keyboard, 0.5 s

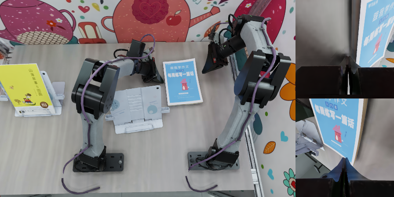R 243 717 398, -59 81 -5, 80 59 6, 0. L 58 798 387, 72 68 14, 69 -73 1, 0. Camera 810, -1 94 35, 100 1 0

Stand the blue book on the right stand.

R> d10 f44
